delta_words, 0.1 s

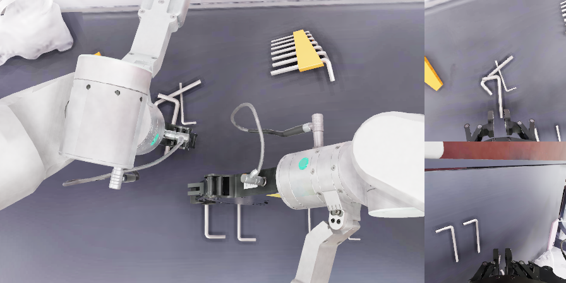R -38 660 96, -70 71 0, -71 -70 0, 10. L -93 677 175, 4 98 19, 98 0 -21, 16. Camera 720, -4 97 24, 100 4 0

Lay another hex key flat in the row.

R right 0 tipaway 0 open 1 L right 6 down 4 away 1 tipnear 1 open 1
